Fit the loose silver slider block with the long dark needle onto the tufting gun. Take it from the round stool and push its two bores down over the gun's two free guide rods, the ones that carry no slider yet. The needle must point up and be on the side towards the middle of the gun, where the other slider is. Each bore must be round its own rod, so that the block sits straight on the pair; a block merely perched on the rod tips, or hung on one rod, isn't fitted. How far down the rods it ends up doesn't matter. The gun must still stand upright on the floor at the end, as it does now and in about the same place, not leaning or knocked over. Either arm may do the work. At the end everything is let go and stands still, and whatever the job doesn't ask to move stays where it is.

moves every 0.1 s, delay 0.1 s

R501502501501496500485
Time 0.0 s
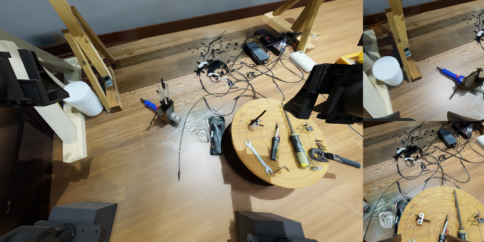C564 R574570294502570571600502496072 L420568302503568573600499496075

R502503502501492501485
R504507503502484502492
R505511503503478502509
R503516503503474502500
R498522502502470503500
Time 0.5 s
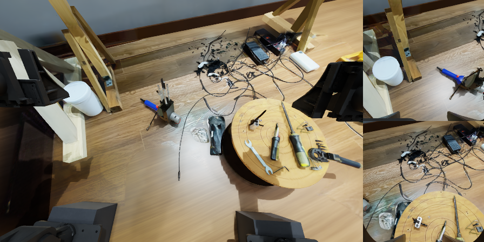C564 R579568296492565575600502508059 L420568302503568573600499496075

R495527501500468503500
R495531501499468504500
R495535502499468504500
R495534501499468505500
R495533500500468505500
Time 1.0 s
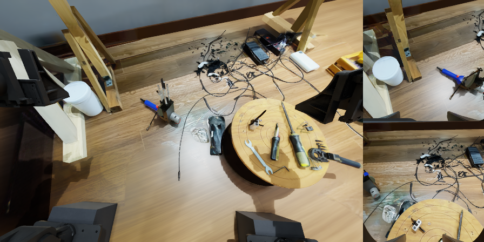C564 R581573298468561572592502540058 L420568302503568573600499496075

R494531498500468505500
R494528497501468505500
R494525498502468505500
R495526497502469506500
R495530495501470506500
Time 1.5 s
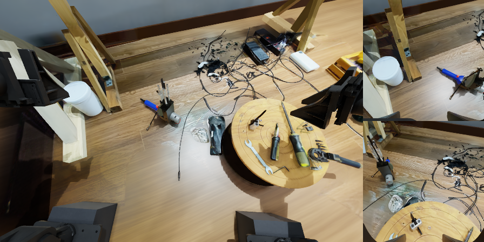C564 R583581301444558559573501569058 L420568302503568573600499496075

R494534493500470507500
R493536492500471507500
R492542493500472508500
R491543491500474507500
R491538490500479507500
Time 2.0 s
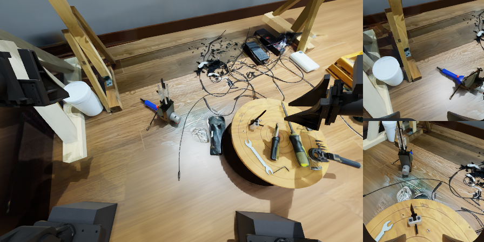C564 R584594302426555538545500589058 L420568302503568573600499496075

R490532490500485506500
R491526492500490506500
R492523494499493506500
R492523494497495506500
R492522494496496506500
